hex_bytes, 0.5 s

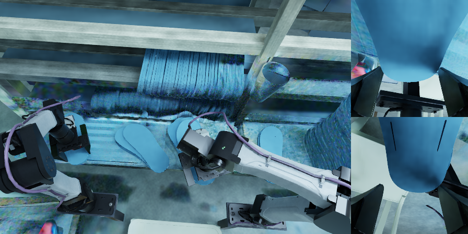R 110 704 180, -9 98 17, 95 3 31, 86. L -379 830 297, 0 100 0, 93 0 37, 87. Camera 858, 2 87 50, 100 -3 0

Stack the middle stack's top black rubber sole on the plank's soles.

82E80D81A8007E77E90017578037137FF7A1806000
